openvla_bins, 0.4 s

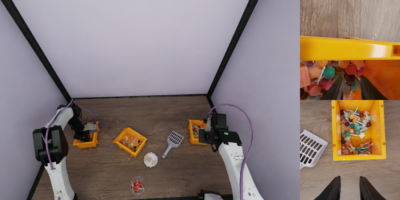R 293 196 762, 4 22 97, 99 8 -6, 22. L -388 246 882, 28 80 54, 22 49 -84, 19. Camera 873, 1 -66 -75

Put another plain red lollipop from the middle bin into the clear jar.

128 128 128 128 128 128 62 129 136 133 140 147 147 67
